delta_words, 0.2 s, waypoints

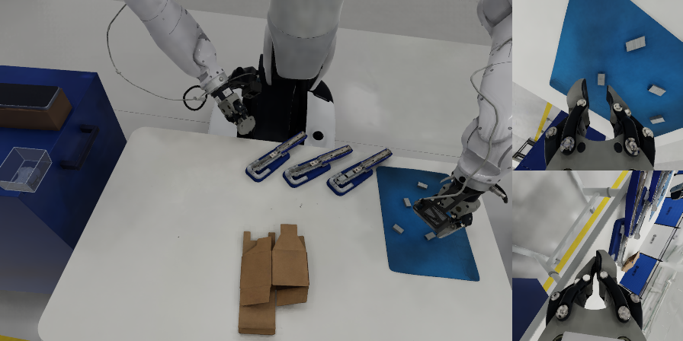R -7 699 654, 57 63 -52, 47 -78 -42, 0. L 445 686 339, -11 96 -27, -41 20 89, 27. Camera 729, 2 81 59, 100 -3 0

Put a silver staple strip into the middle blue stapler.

R right 0 L right 2 down 5 tipaway 0 open 1
